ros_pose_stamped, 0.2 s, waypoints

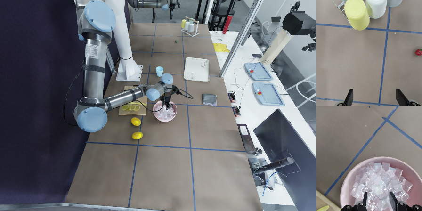R 398 -512 115, 0 0 -100, 64 -77 0, 49. L 429 853 212, -9 1 -100, 9 -100 -2, 88. Camera 382 -1137 1019, -4 57 -82, 100 6 -1
right_pose: {position: {x: 0.3978, y: -0.5115, z: 0.1148}, orientation: {x: -0.940, y: -0.342, z: 0.000, w: 0.000}}
right_gripper: {position: 0.0490}
left_pose: {position: {x: 0.4293, y: 0.8534, z: 0.2121}, orientation: {x: -0.998, y: -0.044, z: 0.042, w: 0.009}}
left_gripper: {position: 0.0878}

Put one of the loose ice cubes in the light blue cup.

right_pose: {position: {x: 0.3979, y: -0.5114, z: 0.0946}, orientation: {x: -0.941, y: -0.340, z: 0.000, w: 0.000}}
right_gripper: {position: 0.0327}
